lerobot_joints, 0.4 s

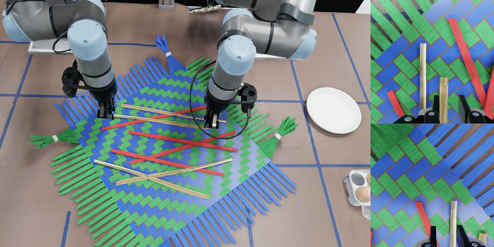R joints 100 -81 128 -138 -90 103, 404 -163 50, 0 0 -100, -100 5 0, 27. L joints -100 -103 -124 -43 86 -96, 430 136 50, -1 -8 -100, 100 -8 -1, 24. Camera 870 14 802, -50 6 -87, 1 100 6
{"right_j1.pos": 100.4, "right_j2.pos": -81.1, "right_j3.pos": 128.2, "right_j4.pos": -138.0, "right_j5.pos": -90.3, "right_j6.pos": 103.0, "right_grip.pos": 31, "left_j1.pos": -100.4, "left_j2.pos": -102.9, "left_j3.pos": -123.7, "left_j4.pos": -42.8, "left_j5.pos": 85.5, "left_j6.pos": -95.8, "left_grip.pos": 27}

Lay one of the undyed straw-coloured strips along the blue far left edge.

{"right_j1.pos": 100.0, "right_j2.pos": -80.9, "right_j3.pos": 131.7, "right_j4.pos": -141.8, "right_j5.pos": -90.2, "right_j6.pos": 103.4, "right_grip.pos": 31, "left_j1.pos": -99.6, "left_j2.pos": -104.2, "left_j3.pos": -125.7, "left_j4.pos": -39.7, "left_j5.pos": 81.9, "left_j6.pos": -92.5, "left_grip.pos": 26}
